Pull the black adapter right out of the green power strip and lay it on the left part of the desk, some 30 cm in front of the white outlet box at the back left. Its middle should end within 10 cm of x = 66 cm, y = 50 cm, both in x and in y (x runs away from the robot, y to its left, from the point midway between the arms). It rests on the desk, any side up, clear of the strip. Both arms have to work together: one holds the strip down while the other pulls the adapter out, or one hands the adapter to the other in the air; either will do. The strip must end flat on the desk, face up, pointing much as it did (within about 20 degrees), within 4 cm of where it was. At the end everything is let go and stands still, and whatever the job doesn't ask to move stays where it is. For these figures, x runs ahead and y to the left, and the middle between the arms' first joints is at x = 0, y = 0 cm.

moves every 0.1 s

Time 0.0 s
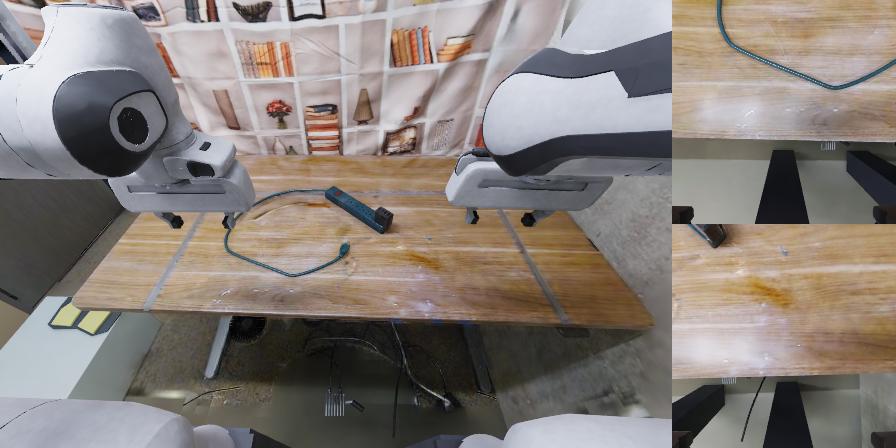C547 R568582327500600500600500494079e563497211 L442583328500600497600500499079e439496214

R496504508500497500500 L509506511498496499500
R493509516500494500500 L518511521496493498500
R489514523500491500500 L527517531494490497500
R489515521498492500500 L526518531494491497500
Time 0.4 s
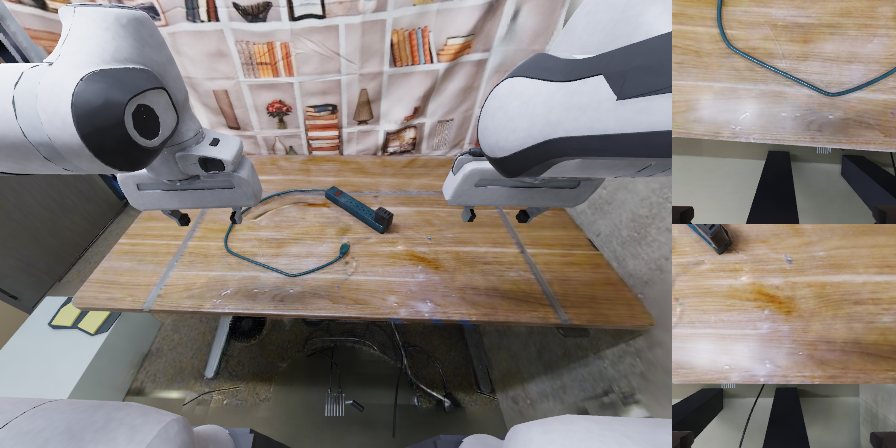C547 R567583330500600502600500497078e564496214 L446584331501600496600500505079e439495219

R487517524497491500500 L529522535492490496488
R487517527497490500500 L530523537492489495488
R485518530498489500500 L533524540492488495500
R487515525498491500500 L528521534493490496500
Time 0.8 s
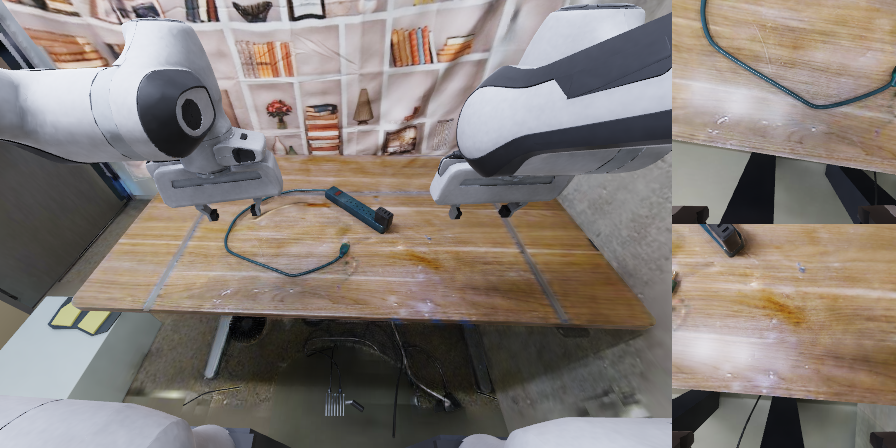C547 R564586336500600502600500505078e565492223 L453589340504599491599497515066e440491234

R487516525498490500500 L529521535493490496490
R487517526498490500500 L530522536492489495490
R486518528498489500500 L533523539492488495500
R488515524498491500500 L527520533493490496505
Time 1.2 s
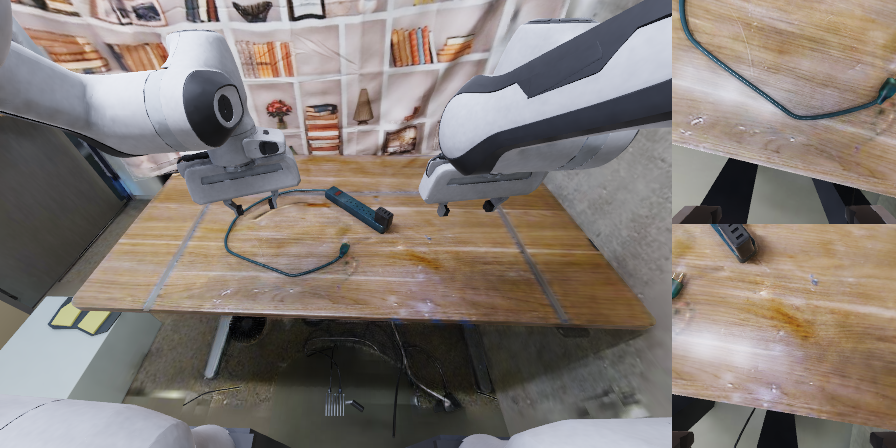C547 R561590342500600502599500513078e565490232 L460593348508599486597495525055e442489249

R487516525498490500500 L529522534493490496490
R487517527498490500500 L531522536493489495490
R485518529498489500500 L534523538493488495500
R487516524498491500500 L528520532494490496505
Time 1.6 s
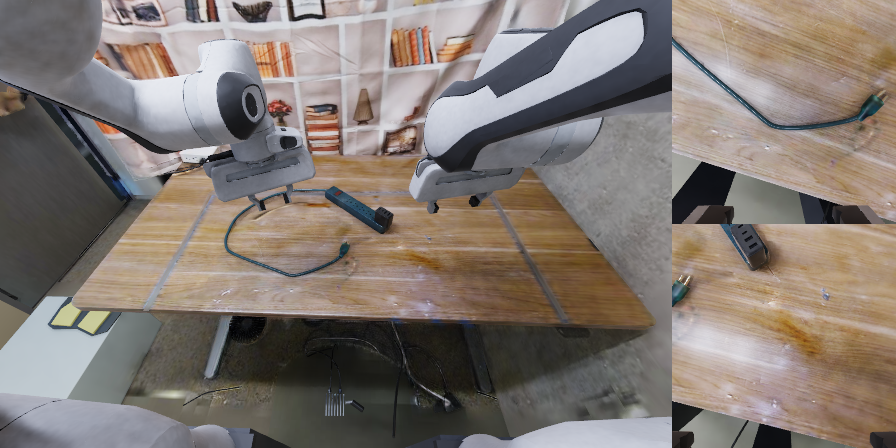C547 R558593349500600501598500522078e565489241 L467598357513597482594494535044e443491262

R487517525498490500500 L529522534494490496490
R487518526499490500500 L530522535493489495490
R486519528499489500500 L533523538493487495500
R488517524499491500500 L528520532494490496505
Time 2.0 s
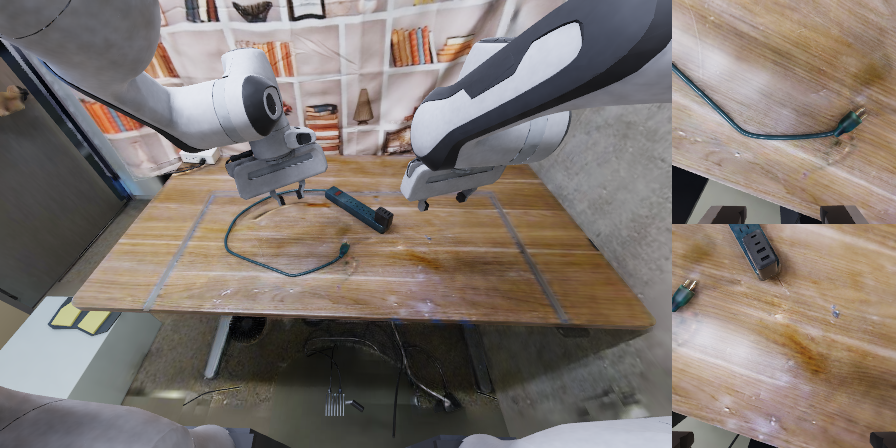C547 R555596354500600501596500529078e564489249 L474602364518596479590493543032e444493273

R487518525498490500500 L529522533493490496490
R487518526498490500500 L531522534492489495490
R486519529499489500500 L534522537492487495500
R488516524499491500500 L528519530492490495505
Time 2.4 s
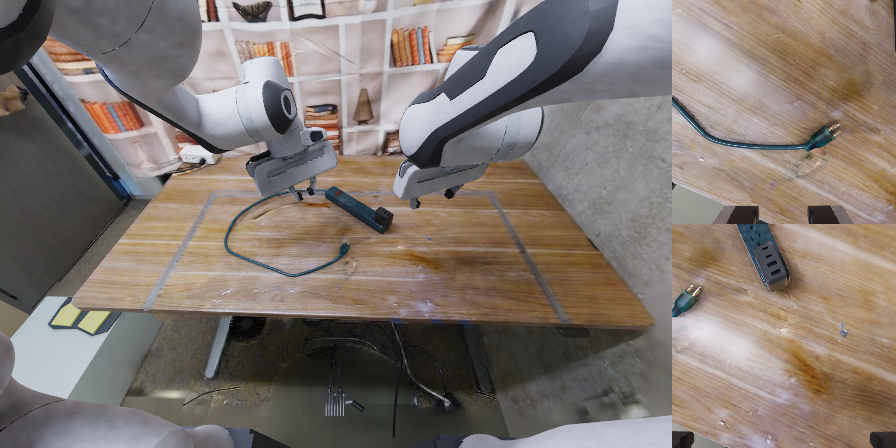C547 R552600361500600501593500537078e563490258 L482607375523594477584492554021e446498285

R487518525499490500500 L529520531492490495490
R487518526499490500500 L530520532491489495490
R485519528499489500500 L533521535491488495500
R488517524499491499500 L528518529492490496500
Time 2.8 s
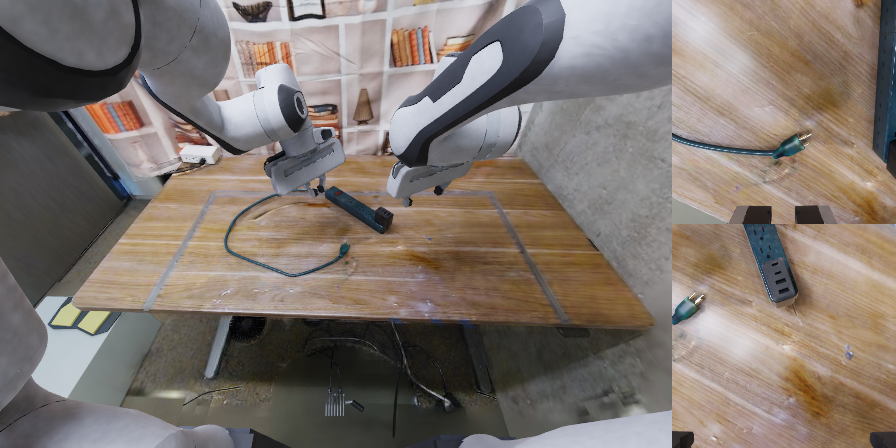C547 R549604368500600501589500545078e562492266 L489612383529592475578493563010e448505295

R487518525499490499500 L530520531492490496489
R487519526499490499500 L531521532491489495489
R487520529499488499500 L534522536491488494500
R489517524499490499500 L528519530492491495500
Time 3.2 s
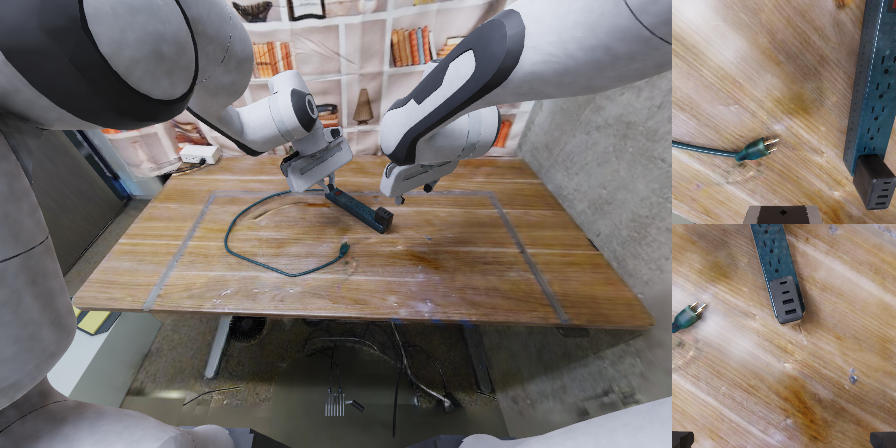C547 R546607374499600501585500552078e561494273 L496616391535590473571494571000e450512303

R489518525499490499500 L529520531492491495500
R489519527499490499500 L530520533492490495500
R488519528500489499500 L532520535492489495500
R489518525500490498500 L528518530493490496500
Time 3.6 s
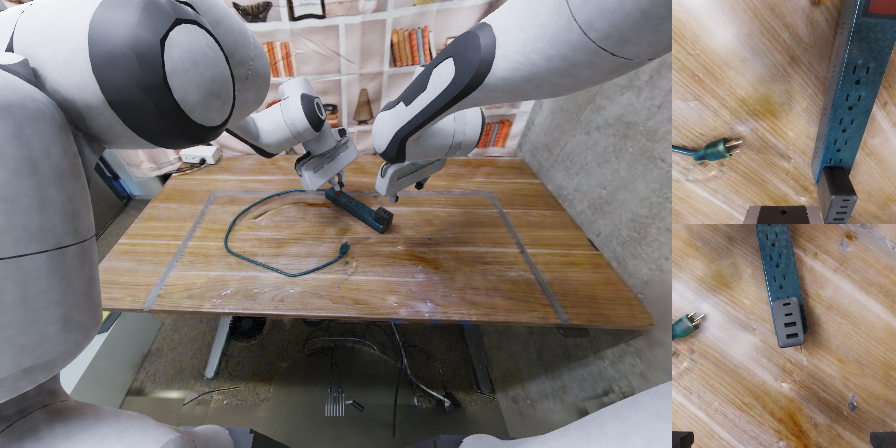C547 R544610379499600500582501558078e560497279 L503620399540588472564495577000e452520310

R490517522500491498500 L527518528493491496500
R491516520500492498500 L524516524493492496500
R492514518500492499500 L522514522494493496500
R493512516500493499500 L519512520494494496500
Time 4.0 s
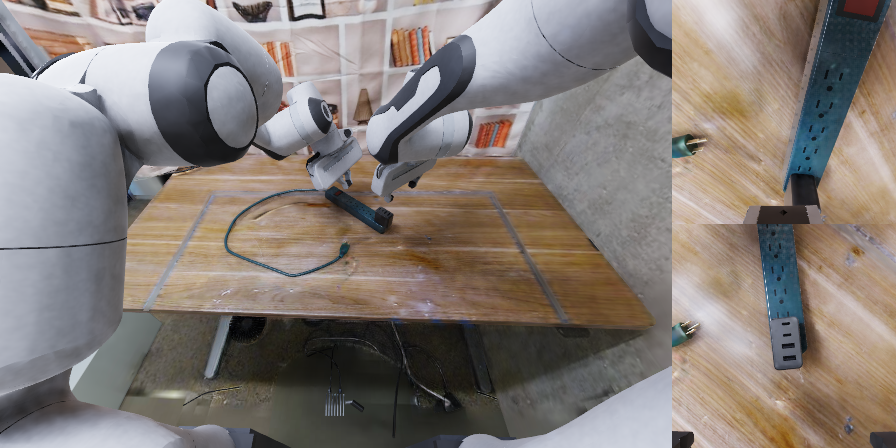C547 R541614385499600500578500563078e559500285 L509624406544585472557498582000e454529316

R494511514499494499500 L517511517495495496500
R495510512499494499500 L515509514495496497500
R495509510499495499500 L513509511496496497500
R495509509499495498500 L513508510496497497500
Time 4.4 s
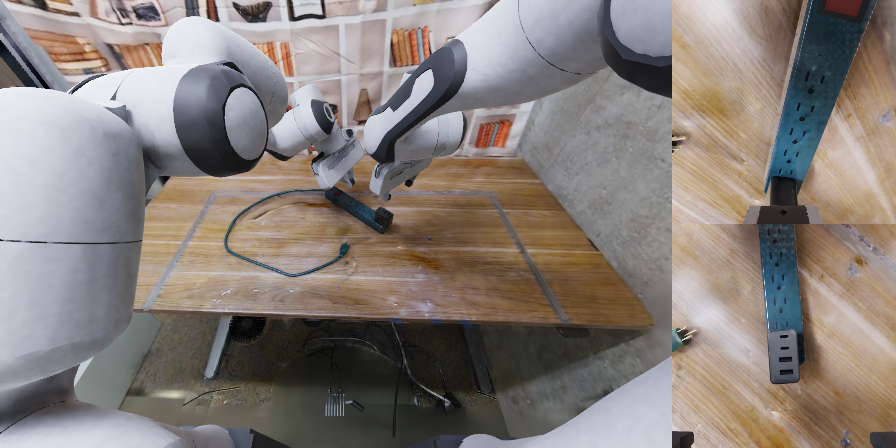C547 R540615387499600501576501565078e559501288 L511626409546584472554498584000e455533319

R496509508499495498500 L513507509496497497500
R496509508499495498500 L512507509496497497500
R497508507499496499500 L511507508496497497500
R497507505499496499500 L509506505497498498500
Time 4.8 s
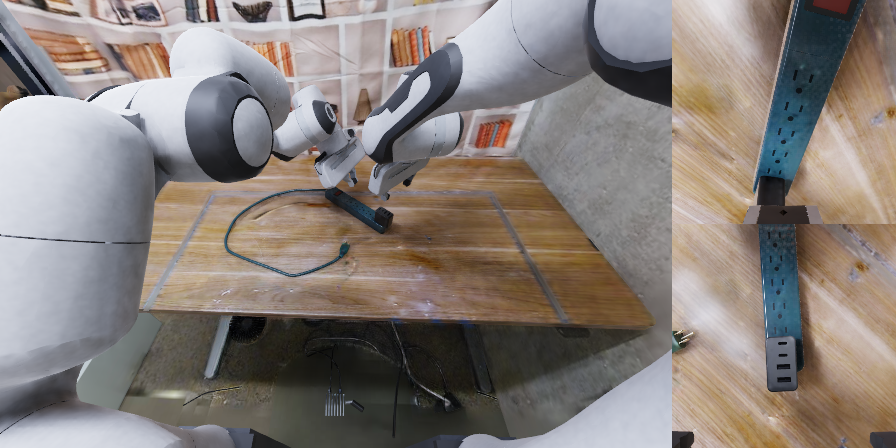C547 R539616389499600501574500567078e559502289 L513627412547583472552499585000e456537320

R498506504499497499500 L508505503497499498500
R498505503499497499500 L507504502497499498500
R498505502499497499500 L506504501497499498500
R498505502499497499500 L506504501498499498500
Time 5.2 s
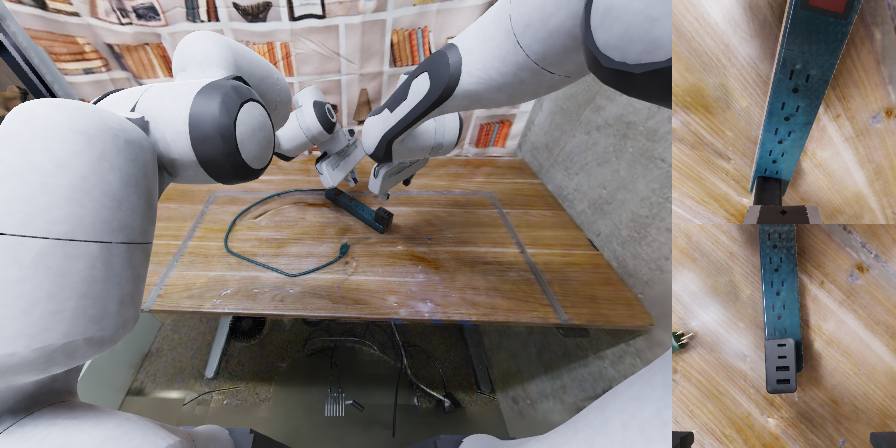C547 R539616389499600501574500567078e559503290 L514627412548583472552499585000e456538321

R498506502499497499500 L505504501498499498500
R498506502499497499500 L505504501498499498500
R498506502 L505504501498499498500
R498506502 L505504501498499498500
R498506502 L505504501498499498500
R499505502 L505504501
R500503502 L504503501
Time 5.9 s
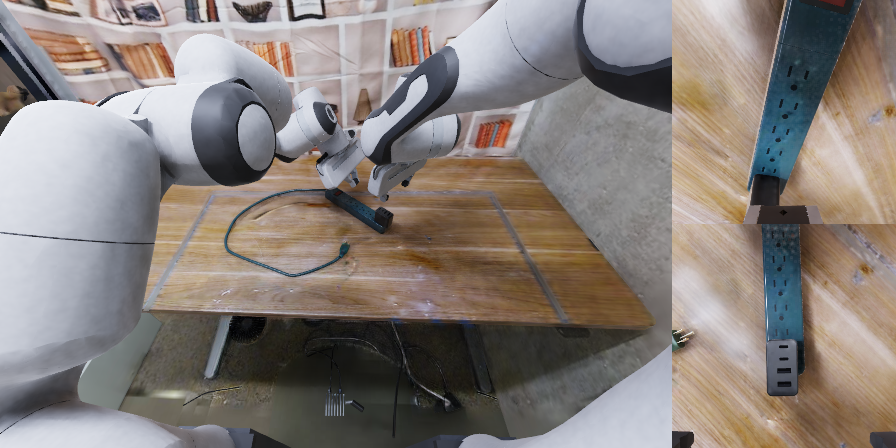C547 R539617390499600500573500569078e558503291 L515628412549582471551499586000e456539321

L502502501
hold
hold
hold
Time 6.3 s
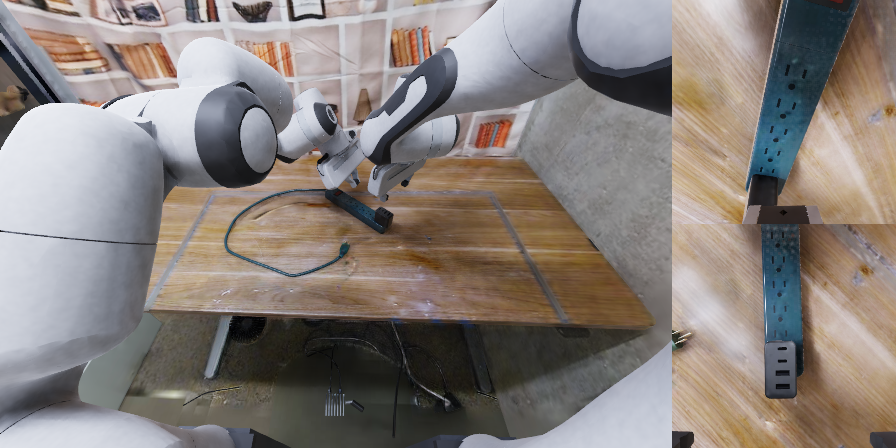C547 R539617390500600500572500569078e558504291 L515628412549582471551500586000e456539322

hold
hold
hold
hold
R497513503 L507512494
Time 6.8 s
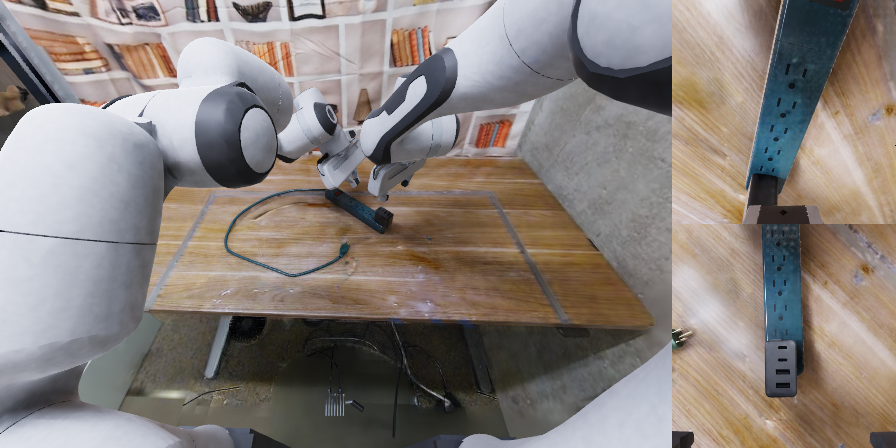C547 R539617390500600500572500569078e558504292 L515628412550582470551500586000e457540322

R494525507 L515524489500499500500
R491535510 L520533485
R490545512501499500500 L521540485
R490548512 L517541486
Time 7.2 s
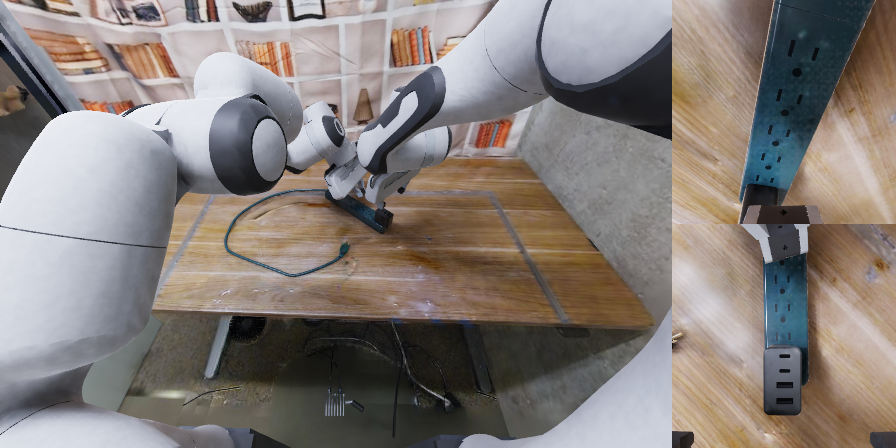C547 R537626391500600499571501571078e557508296 L521637409550581469551501586000e459543322

R492542511 L511533490502498501500
R495536509 L506526493
R496529508 L502519496
R498522506 L500513497
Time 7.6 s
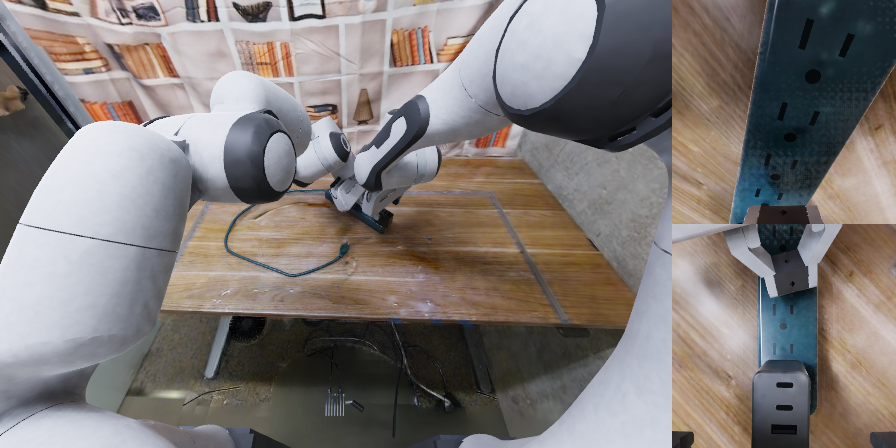C547 R536637392500600498570501572078e556514303 L523646407549582469550502586000e461547323

R498518505 L500511498
R498515504 L501510498
R499513504 L501510499
R499509504 L501508499
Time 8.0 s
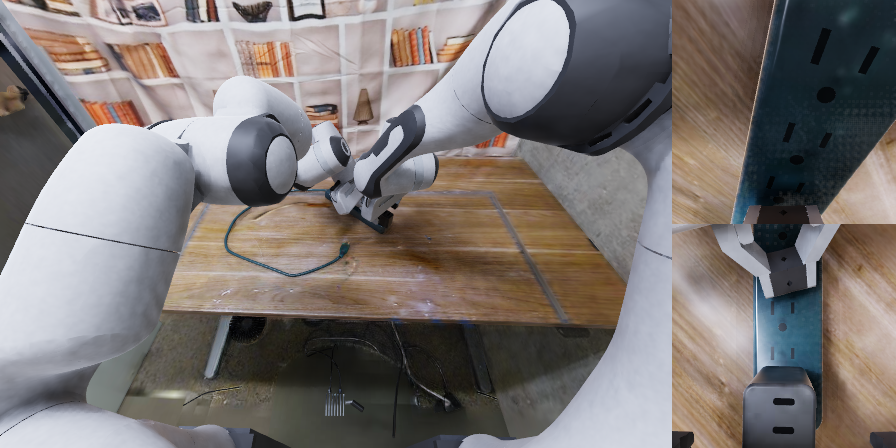C547 R536642393500600498570501572078e556516305 L523648406549582469550503587000e461548323

R499509504 L501507500
R499509504 L502507500
R499511504 L502510500
R499511504 L502512500
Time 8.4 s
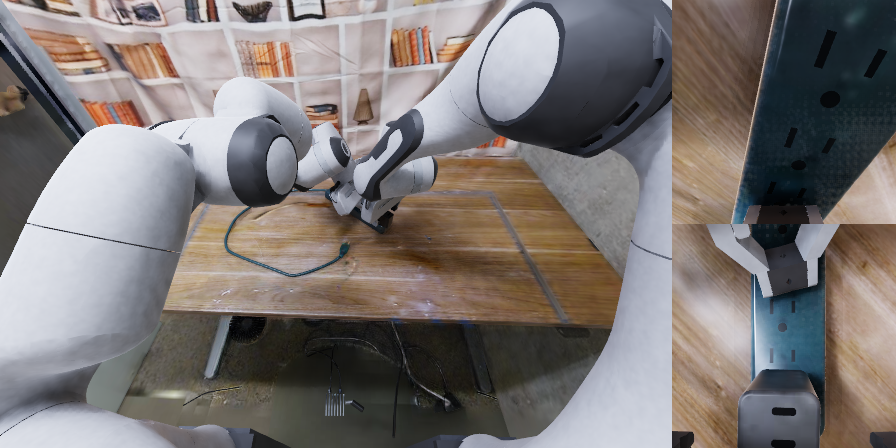C547 R536644393500600498570502572078e556517306 L523649406549582469550503587000e461548324

R499509504 L502512500
R499506504502502499500 L502512500
R500504504502502499500 L502512500
R500502504502502499500 L502512500
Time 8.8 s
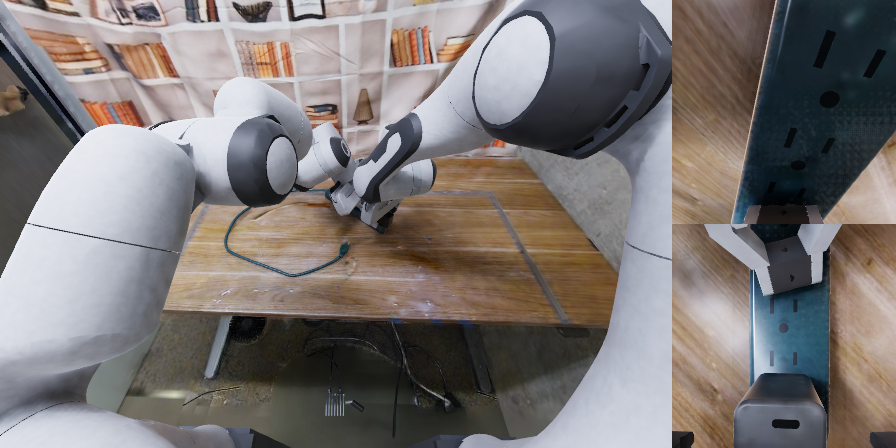C547 R535645393500600498569501572078e556518307 L523649407549582470550502587000e461548324

R500502503502503500500 L501512500
R500502503502503500500 L501511499
R500502503502503500500 L501511499
R500502503502503500500 L501511499
R500502503502503500500 L501511499
R500502502502503500500 L501511499
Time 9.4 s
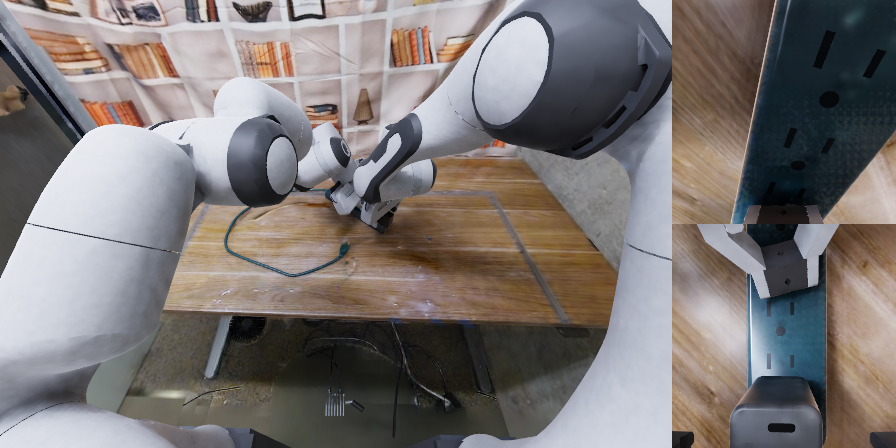C547 R536645393500600499570501571078e556518307 L523649407549582470549502587000e461548324

R500502501 L501511499
L501511499
L501511499
L501511499
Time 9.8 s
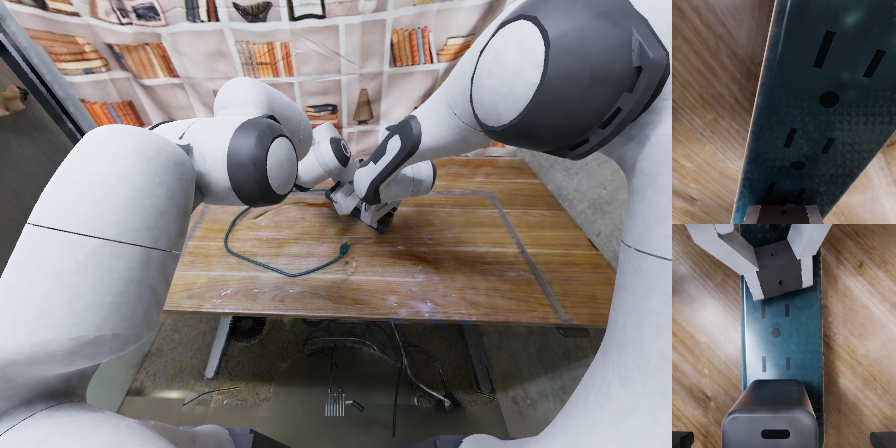C547 R536646394500600500571500571078e556519307 L523649407549582470549502587000e461548324

L501511499
L501511499
L501511499
L501511499
L501511499
R500499499500500500460 L501511499
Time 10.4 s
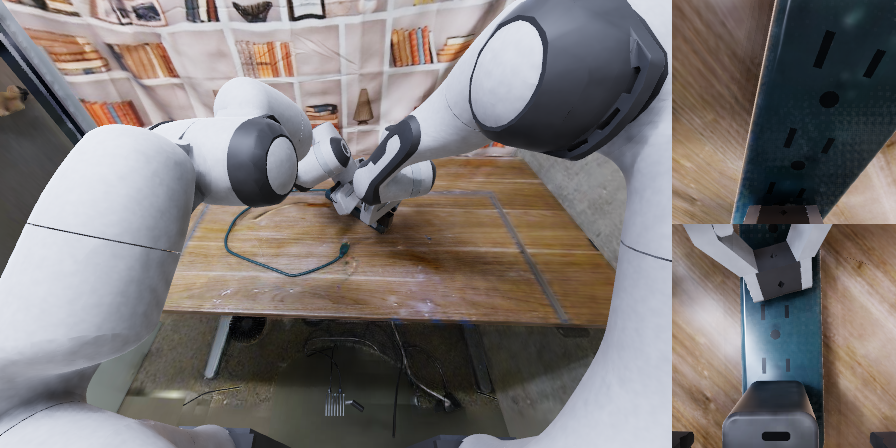C547 R535646394500600500571500570070e555519307 L523649407549582470549502587000e461548324

R500499499500500500460 L501511499
R500499499500500500460 L501511499
R500499499500500500460 L501511499
R500499499500500500471 L500511498
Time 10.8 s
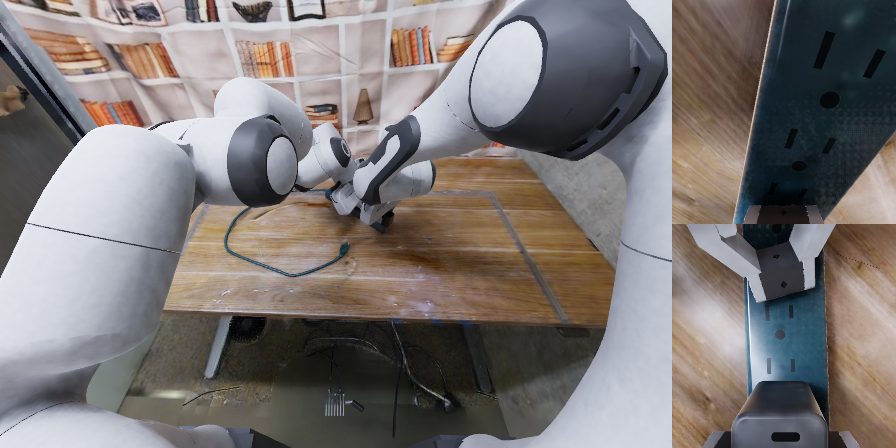C547 R535646394500600500571500570029e555519307 L523649407549582470550502587000e461549324

R500499499500500500471 L500511498
R500499499500500500471 L500511498
R500498499 L499513499
R500496499 L499514499
R500495499 L499514499
R500493499 L499514499
R500491499 L499514499
R500490499 L499514499
R500484499 L499514499
R500479499 L499514499
R500473498 L499514499
R499468498 L499514499
R499462498 L499514499
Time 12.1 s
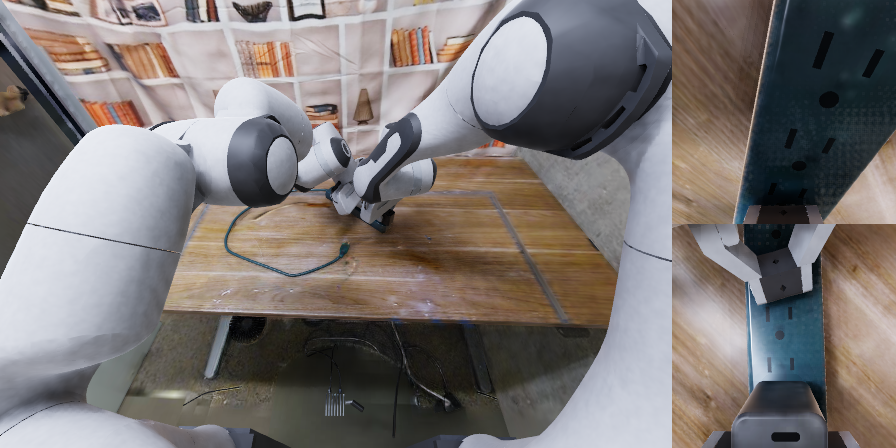C547 R536643394500600500571500570029e556517306 L523649407550582471549501587000e461549324

R499460498 L498514499
R499463497 L498514498
R499469494 L498514498
R499475491495502505490 L496500498500498498500
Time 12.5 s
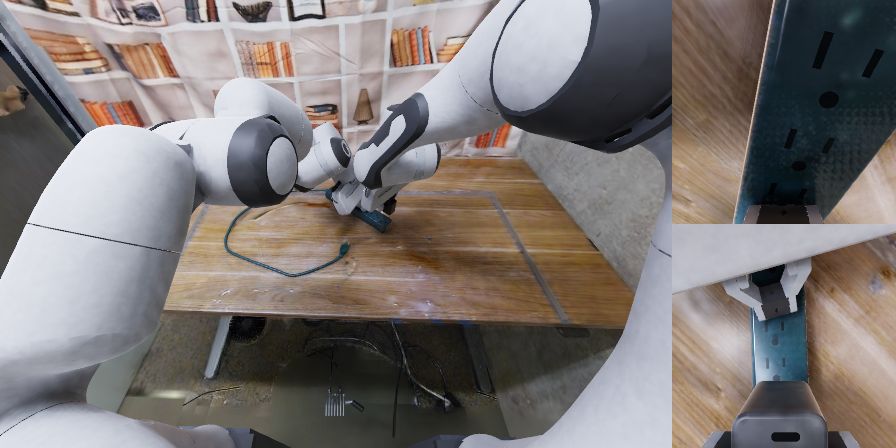C547 R536634396501600502571498570029e556513302 L524649407550582471549501587000e461548324

R498478491491504510490 L494487499500495496500
R497479491488506517490 L491475497500488492500
R497479495486506521490 L488463494500483488500
R498478499486507523490 L485452487499481486514
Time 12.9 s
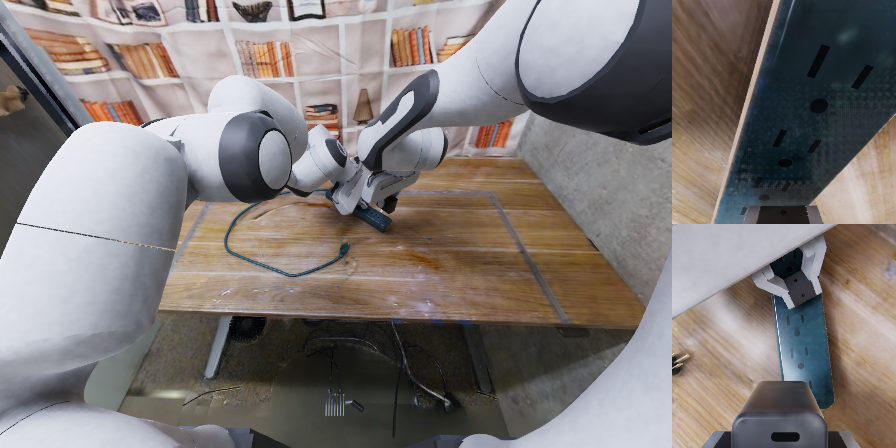C547 R535629393487599491576515563029e560511301 L524646410561577478537497593001e458546323

R496478502486507524490 L482445480499481486514
R493478503487507525490 L480443473499481487534
R490480504487506525490 L480444468499480488521
R488482505487506526490 L480447463499480488532
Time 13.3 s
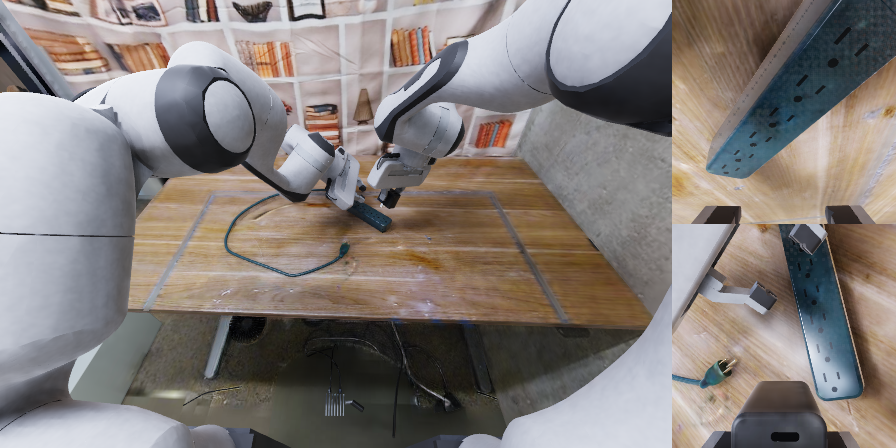C547 R535624391466592480577539551029e565512302 L521634408576564493513494599042e450533320

R487483506488506526490 L480450460499481489520
R486484507488507527490 L480454457500481489532
R486484508488507527490 L479456456500481489520
R485485508489507526490 L480459457500482491511
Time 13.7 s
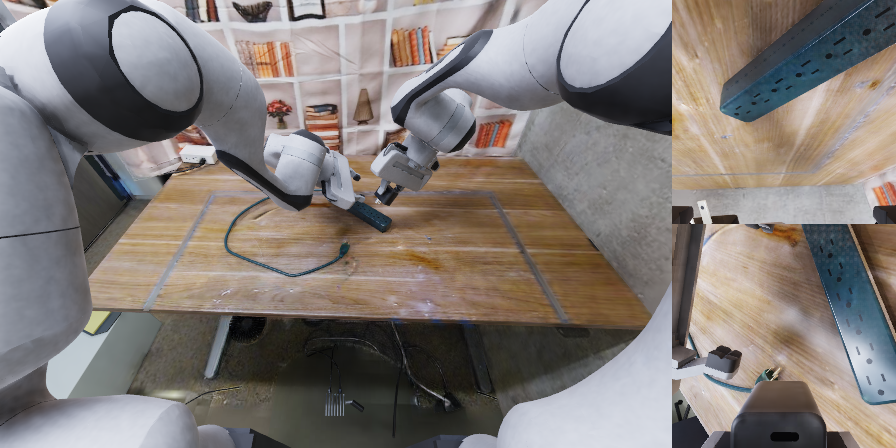C547 R532620391446579473571561536029e570514304 L518623402585551511489496599079e444521313

R486486509491506524490 L480464459499485493500
R486487509493504521490 L482468462500488494500
R489489508496502516490 L486476470500493497500
R490489508497502515490 L488479473501494498500
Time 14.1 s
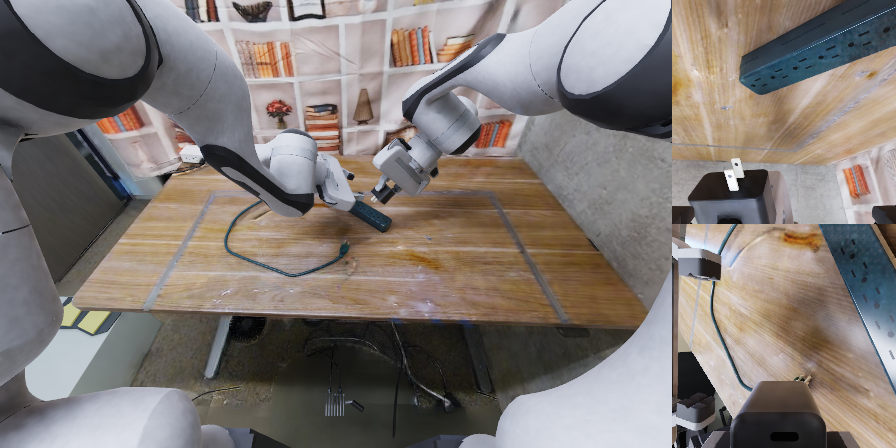C547 R530619391434568470563573526029e574518307 L514616396587544523475499597078e440514306

R490488507498502514490 L489481476501495499500
R491488507498502514490 L490482477502495498500
R492488507498502513490 L490483477502496499500
R492488507498502513490 L490483477502496499500
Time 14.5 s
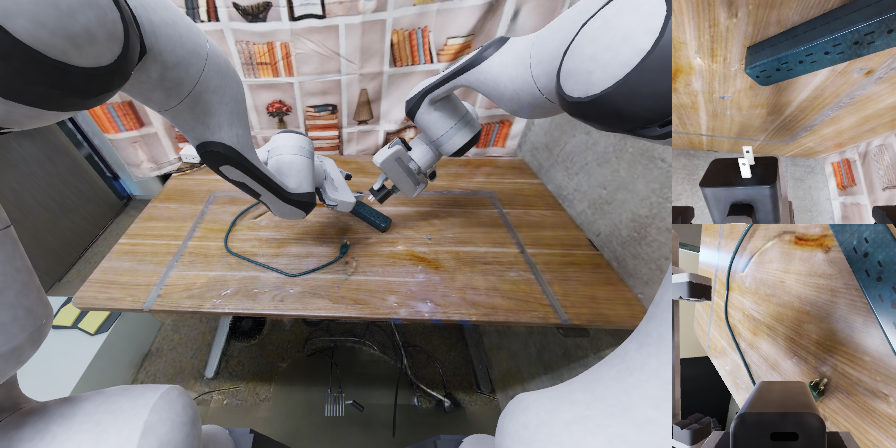C547 R528619391428563470559578521029e575519308 L513614393587541528469501595078e440511303

R493488508498502513490 L490482478501496499500
R493488508498502513490 L491482478501496499500
R494489508499501511490 L491483480
R495489508500501510490 L492485481
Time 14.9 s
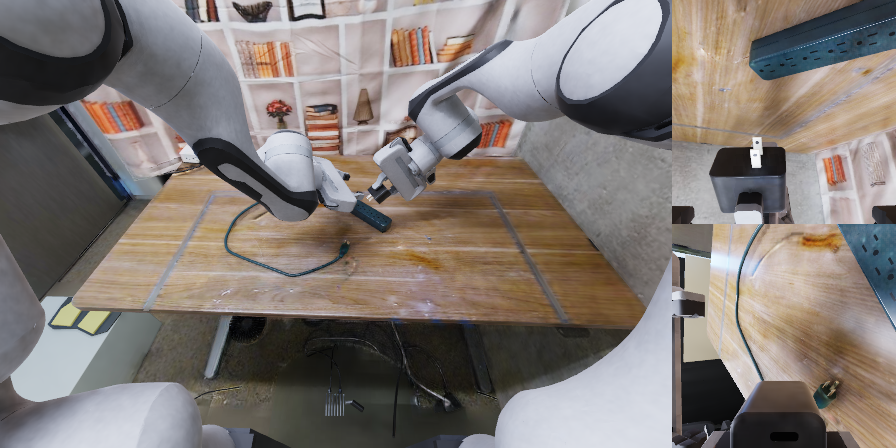C547 R527619391425558469556581518029e576520308 L512612391586539532464502593078e439509301

R495489508501500508490 L493487483
R496488507501500508490 L494488485
R496488507501500508490 L494489486
R496488507501500508490 L494489486
R496488507501500507490 L494489486
R497489507501500507490 L494489486
R497489507501500507490 L495489486
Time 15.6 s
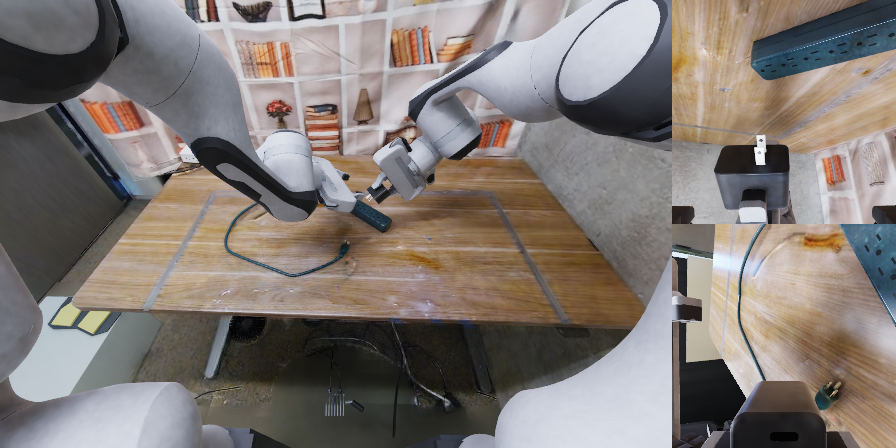C547 R527618391424558469555582518029e576521309 L512612391586540533463502593078e439508300

R497489507501500507490 L495489486
R497489507501500507490 L495490487
R497489507501500507490 L496491489
R498491507502500506490 L496492490
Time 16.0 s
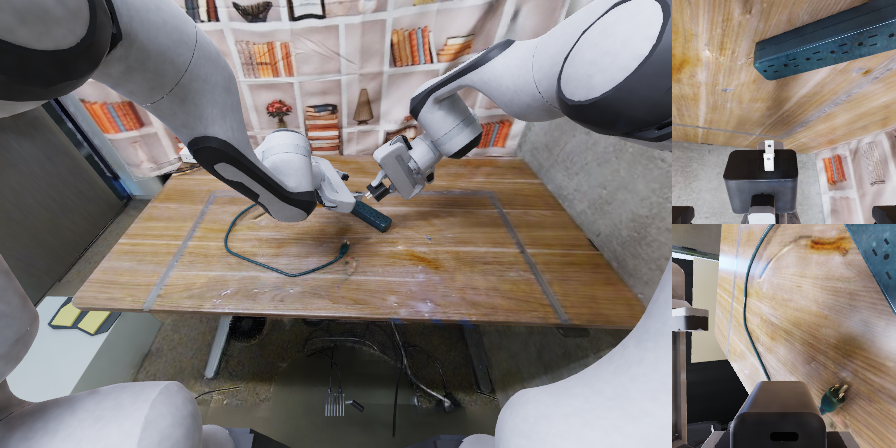C547 R526617392423555469553583517029e577521309 L512611390586540533464502593078e439507299

R499494505502500505490 L496492490
R499498502502500503490 L496492490
L497492490
L497492490
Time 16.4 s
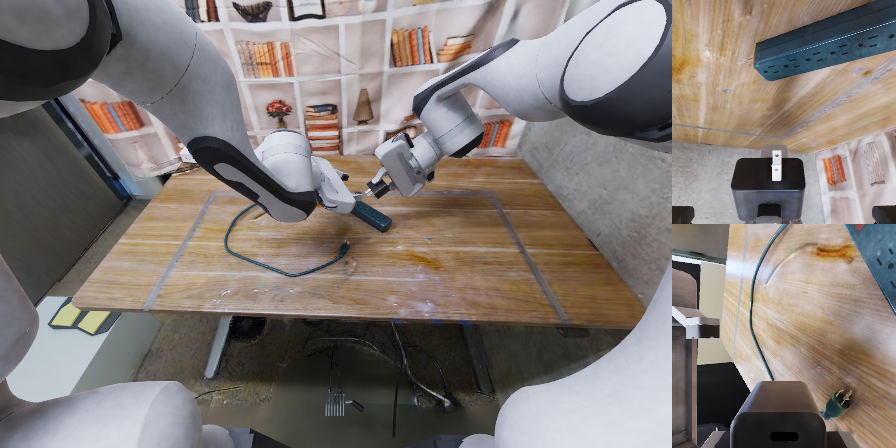C547 R526616393421554470551584517029e578521309 L512611390586540533464502593078e439507299

L497491491
L497491491
L497491491
L497492491
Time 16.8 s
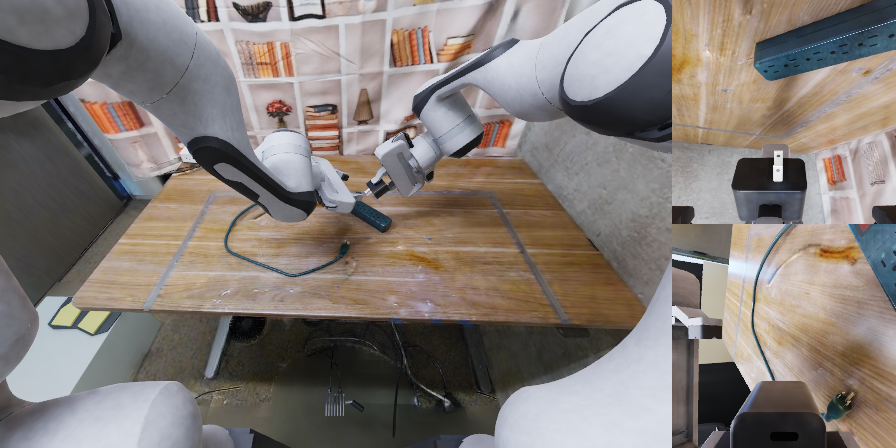C547 R526616393421553470550585518029e578522309 L512611390586540533464502593078e439507299

L497492491
L497492491
L497493492
L497494493
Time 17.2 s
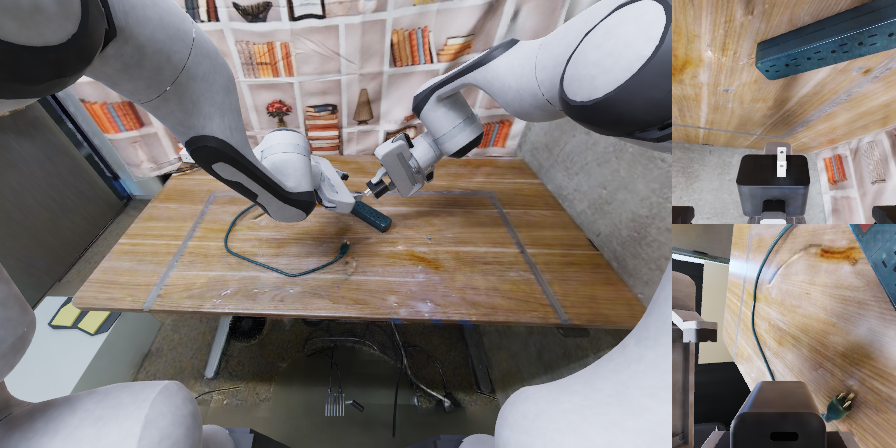C547 R526616393421553470550585519029e578522309 L511610389585540533464501593078e439506298

L498495494
L498495494
L498496495
L499496495
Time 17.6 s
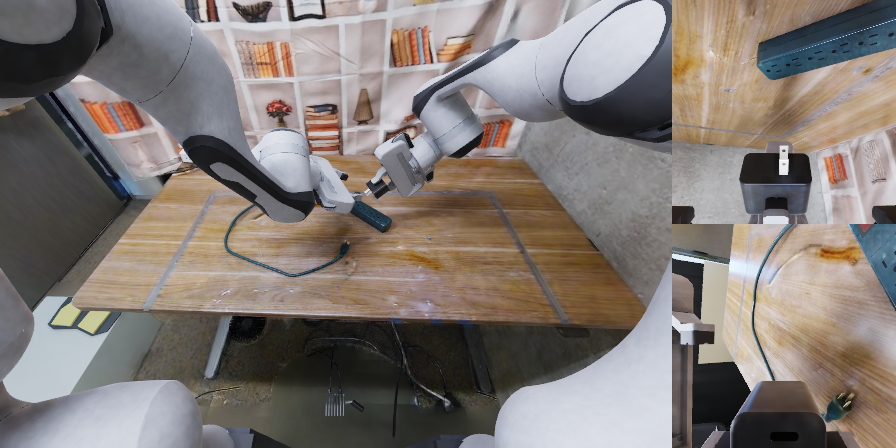C547 R526616393421553470550585519029e578522309 L511610388586540533464501593078e439506298

L499496496
L499496496
L499496496
L499497496
L499497496
L499497497
L499497498
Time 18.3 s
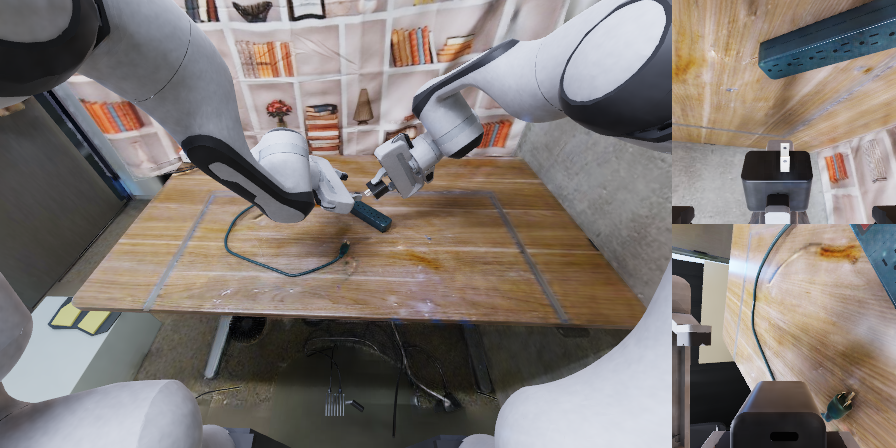C547 R526616393421553470550585519029e578521309 L511610388586540532464501593078e439506297

L500498498
L500498498
L500498498
L500498498
L499498498
R487493495 L499498498
R476489492 L499499499
R470486489
R476488490
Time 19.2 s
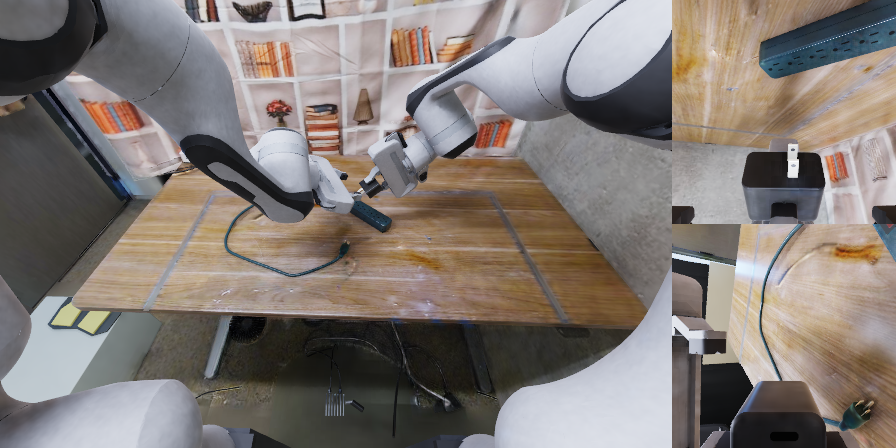C547 R520614392420552470548586519029e577520308 L511609388586540532464500593078e439505297

R480489491
R484490492
R485491493498501498490
R486492494498501498490
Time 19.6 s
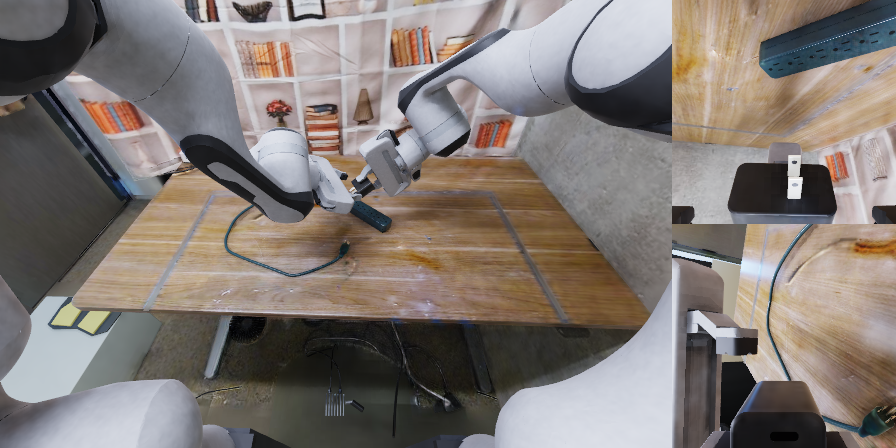C547 R515611390420552470548586521029e575518306 L511609388586540532465500594078e439505297

R490494496498501497490
R491495497498501497490
R491495497498501497490
R490494497497501497490
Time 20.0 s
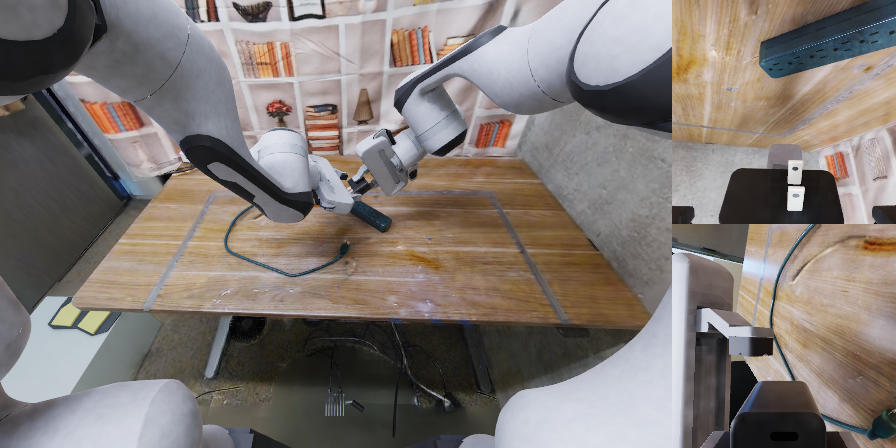C547 R512610389420552470548585521029e574517306 L511609388586540532465500594078e439505297

R489494497497501497490
R490494497498502497490
R492495498498502497490
R495496498498502497490
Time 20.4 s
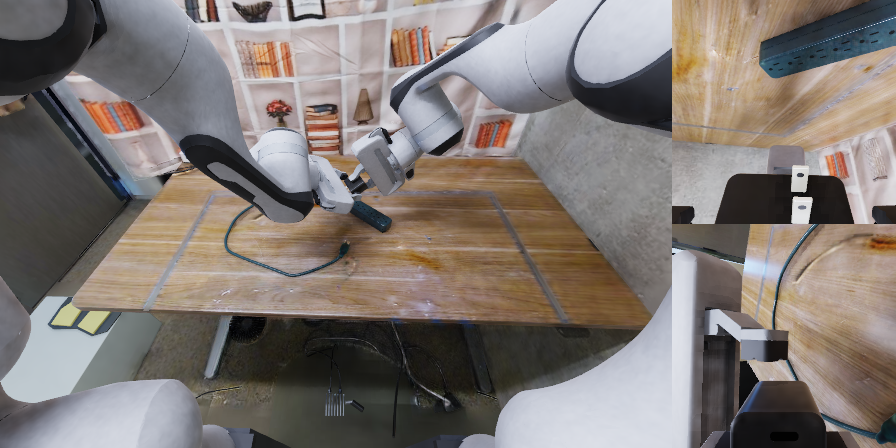C547 R510609388420552470548585521029e573516305 L511609387586540532465500594078e439505297

R497496498498501498490
R498497499498501498490
R498497499498501498490
R498497499498501498490
R498497499498501498490
R498497500498501498490
R498497500498501498490
R498498500498501498490
